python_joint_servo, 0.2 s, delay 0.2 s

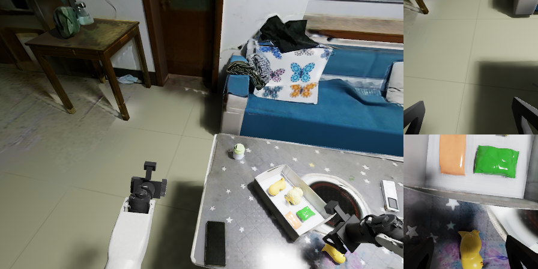R joints 6 -76 34 108 -54 -39 5, 397 -398 105, 27 18 -94, 57 -82 0, 72. L joints -5 8 -1 -97 -1 41 0, 596 275 115, 77 7 -64, -3 -99 -15, 89. Torso joints -205. Base. Camera 158 61 856, 69 1 -72, 1 -100 0
right.servo_j([0.100, -1.322, 0.601, 1.880, -0.945, -0.683, 0.085])
right.gripper.move(0.072)
left.servo_j([-0.094, 0.142, -0.019, -1.689, -0.011, 0.719, 0.000])
left.gripper.move(0.089)
torso.move(-0.205)
base.move(0.000, 0.000, 0.000)

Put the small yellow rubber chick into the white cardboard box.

right.servo_j([0.119, -1.366, 0.620, 1.881, -0.918, -0.662, 0.130])
left.gripper.move(0.090)
